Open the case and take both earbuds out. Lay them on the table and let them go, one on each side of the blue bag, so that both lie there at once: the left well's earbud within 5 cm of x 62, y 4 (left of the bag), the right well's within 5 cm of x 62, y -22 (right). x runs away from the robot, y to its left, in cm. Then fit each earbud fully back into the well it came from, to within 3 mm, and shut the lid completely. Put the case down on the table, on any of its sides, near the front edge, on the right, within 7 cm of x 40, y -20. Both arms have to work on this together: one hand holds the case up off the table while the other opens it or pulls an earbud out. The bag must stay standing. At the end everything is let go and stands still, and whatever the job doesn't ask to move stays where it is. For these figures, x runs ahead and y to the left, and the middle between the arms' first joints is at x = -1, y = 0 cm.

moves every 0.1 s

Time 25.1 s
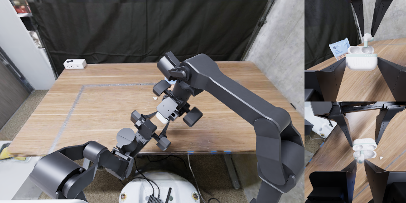C546 R516610344490596527435473571014 L507621345567495575573527437056

R519497516500524509500
R523505523500529511500
R525511526499531512500
R526514528499531512500
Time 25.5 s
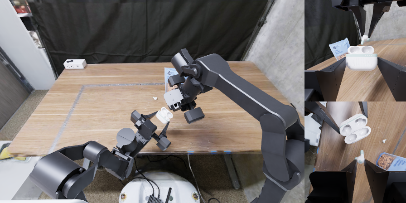C546 R526613353489594532473466590014 L507621345567495575573527437056

R526514528500531512500
R527515528500531512500
R527514528500530513500
R527514528500529513500
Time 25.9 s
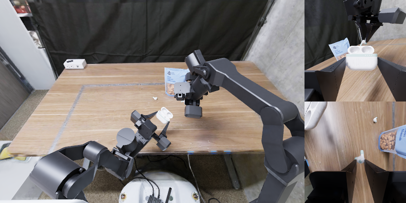C546 R536618364488592538518465592014 L507621345567495575573527437056

R526514528501529513500
R526516529501529514500
R525518529501529515500
R525521531501529516500
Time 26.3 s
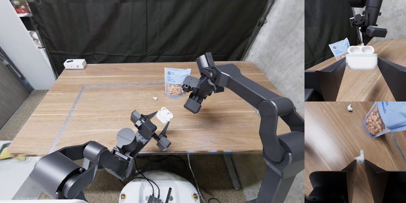C546 R547625376488589545560470575014 L507621345567495575573527437056

R524523533502529516500
R524526534502528517500
R524526535502528517500
R523526535502527518500
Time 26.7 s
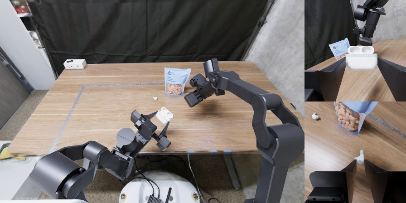C546 R556636389489585552589485543014 L507621345567495575573527437056

R523525535502527518500
R522525534503526518500
R522526534503525519500
R518523530502520516500
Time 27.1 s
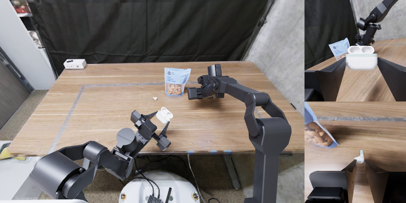C546 R565646402489580559599507508014 L507621345567495575573527437056

R513522526502515512500
R506519517501508506500
R501517510500503503500
R500511505
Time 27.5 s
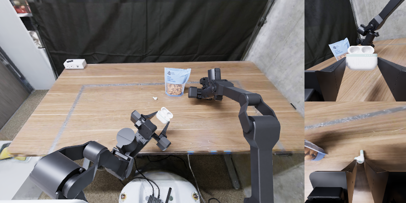C546 R568654409489578561599516498014 L507621345567495575573527437056

R500507503
R500504501500500500514
R499503501
R500502500500500500509
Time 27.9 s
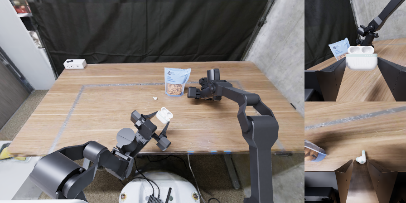C546 R567654409488578562599516499028 L507621345567495575573527437056

R502504499
R503500497
R501497495
R502492491
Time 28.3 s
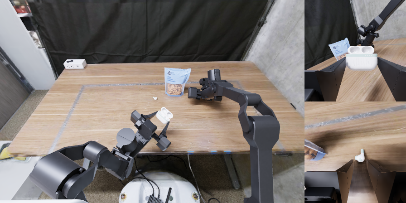C546 R567654408488578562599516498027 L507621345567495575573527437056

R502484489
R502485490
R501490493
R501497496
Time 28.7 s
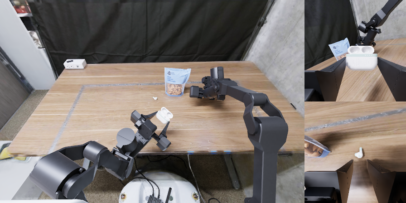C546 R568649405489578562599516498027 L507621345567495575573527437056

R500499498
hold
hold
hold
R500501502500499497500
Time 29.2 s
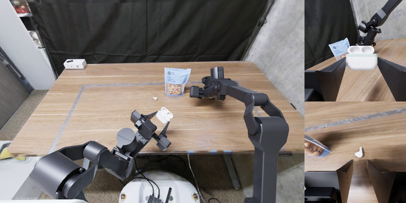C546 R568649405489578562599515498027 L507621345567495575573527437056

R499504504500499494500
R499507507501498491500
R499510509500497489500
R500511509500497492500
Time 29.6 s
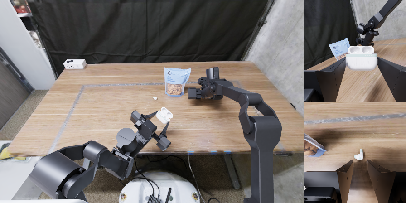C546 R568652407496579561600503502027 L507621345567495575573527437056

R500508508500499495500
R500507505
R499504503
R500503501
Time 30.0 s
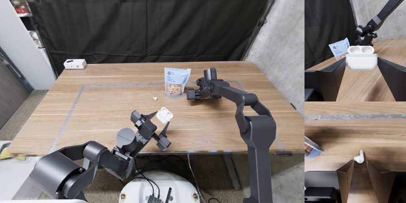C546 R568654409498579561600500503027 L507621345567495575573527437056

hold
R501500500500500500495
R500500500500500500495
R500500500500500500492
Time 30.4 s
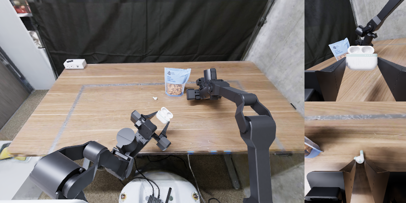C546 R568654409498579561600500503019 L507621345567495575573527437056

R500500500500500501492
R500500500500500501492
R500500500500500500494
R500500500500500500495
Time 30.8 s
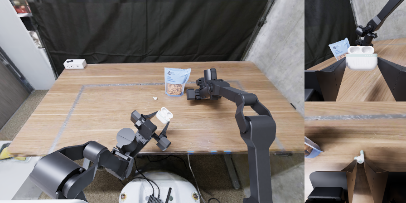C546 R568654409498579561600501503014 L507621345567495575573527437056

R500500500500500500495
R500496498500500500506
R500492496
R501481491
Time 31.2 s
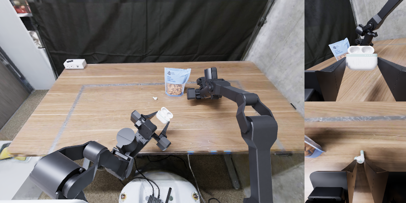C546 R568652408498579561600501503013 L507621345567495575573527437056

R501472487
R500475487
R501480490
R501492494
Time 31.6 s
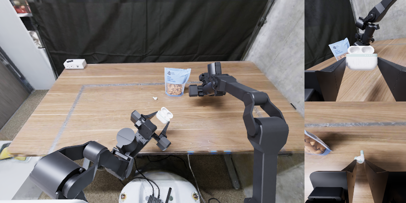C546 R568642404498579562600501503013 L507621345567495575573527437056

R500497498
hold
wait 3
R497499496499497498500
R494497492499494496500
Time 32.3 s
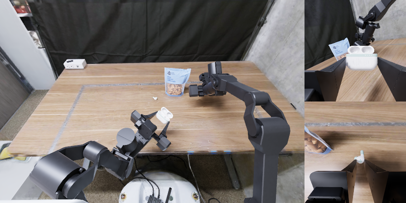C546 R567642403497579561600499505013 L507621345567495575573527437056

R488491484498488491500
R482488479497483488500
R477484473496478485500
R475484469496475484500
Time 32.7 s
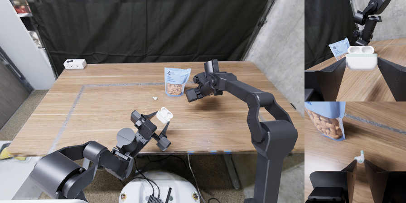C546 R559636394495583556594484532013 L507621345567495575573527437056

R474482468496473484500
R474483468496472484500
R475482469497471484500
R474482468497471484500
